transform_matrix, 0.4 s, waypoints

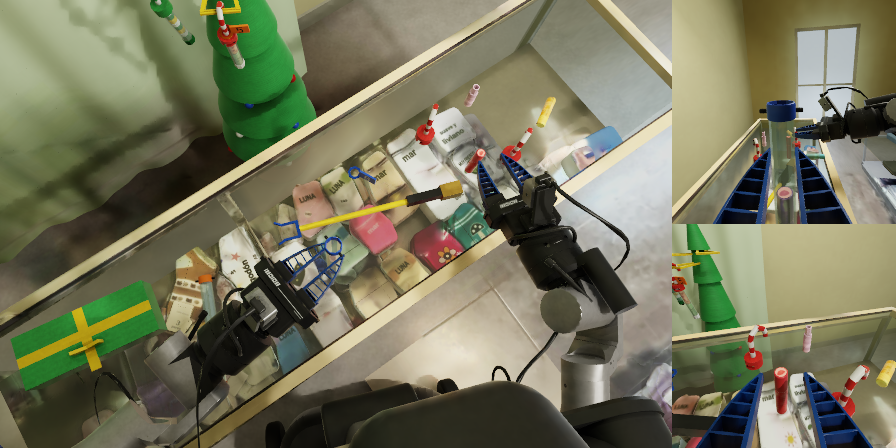R 426 -324 103, 97 8 -24, 8 -100 0, 40. L 318 2 217, 41 -90 17, -91 -42 0, 22. Camera 186 31 910, 25 -6 -97, -25 -97 0
right matrix: 0.236 0.082 0.968 0.426 0.024 -0.997 0.078 -0.324 0.971 0.004 -0.237 0.103; gripper: 0.040
left matrix: -0.072 -0.909 0.411 0.318 0.154 -0.417 -0.896 0.002 0.985 -0.002 0.170 0.217; gripper: 0.022

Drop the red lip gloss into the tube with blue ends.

right matrix: 0.237 0.088 0.968 0.456 0.021 -0.996 0.085 -0.319 0.971 0.001 -0.238 0.045
left matrix: -0.058 -0.910 0.411 0.318 0.147 -0.415 -0.898 0.002 0.987 0.008 0.157 0.217; gripper: 0.000
